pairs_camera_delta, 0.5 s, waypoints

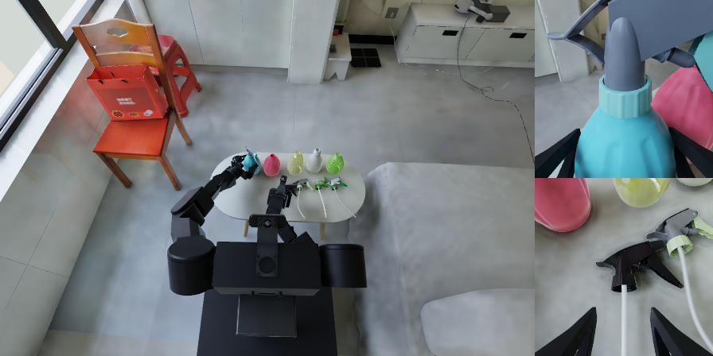R 70 80 1337, 18 -13 97, 96 23 -15, 47. L -82 -87 1412, 68 -58 46, 73 57 -37, 77. Camera 1261, -1 -50 -86

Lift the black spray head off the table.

R: position x=-1 y=+0 z=-1 rotation rx=-0.3 ry=-0.5 rz=-0.3 grip=+1 | L: position x=+1 y=+1 z=+2 rotation rx=-0.3 ry=+0.1 rz=+0.8 grip=+23
